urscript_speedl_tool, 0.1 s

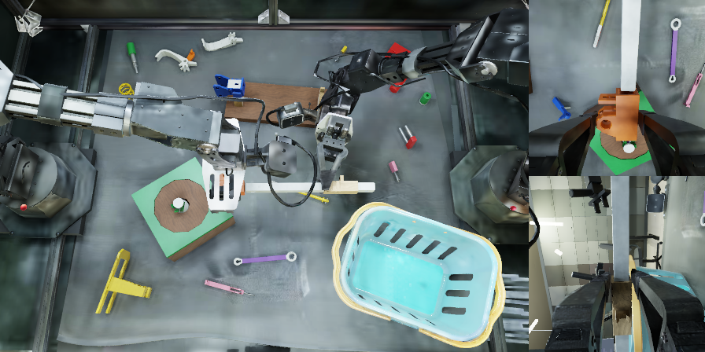R 93 717 223, -28 1 -96, 0 100 1, 18. L -78 717 231, 3 100 0, 1 0 -100, 42. Camera 862, -2 95 32, 100 2 0

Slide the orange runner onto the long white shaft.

speedl(in_tool([0.000, 0.000, 0.000, 0.00, 0.00, 0.00]), a=5) # right
rq_move(255) # right
speedl(in_tool([0.014, -0.001, 0.001, 0.00, 0.00, 0.00]), a=5) # left
rq_move(255) # left
